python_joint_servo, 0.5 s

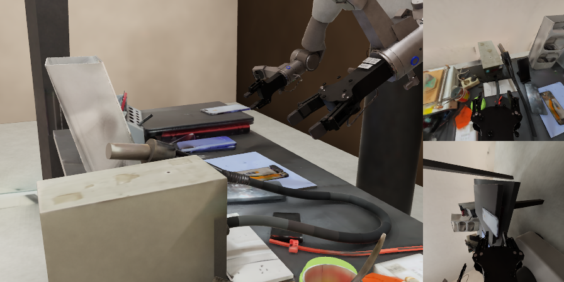R joints -37 39 0 -32 101 28 68, 95 -532 71, 88 18 -45, -44 -9 -89, 40. L joints 36 14 3 -120 -8 28 1, 365 236 213, 81 -10 -57, -14 -99 -2, 70. Camera 709 778 384, -33 -90 -30, -94 34 0
right.servo_j([-0.652, 0.681, 0.001, -0.561, 1.763, 0.481, 1.185])
right.gripper.move(0.040)
left.servo_j([0.631, 0.243, 0.052, -2.094, -0.141, 0.490, 0.026])
left.gripper.move(0.070)

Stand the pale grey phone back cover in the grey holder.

right.servo_j([-0.423, 0.647, -0.111, -0.224, 1.650, 0.495, 1.380])
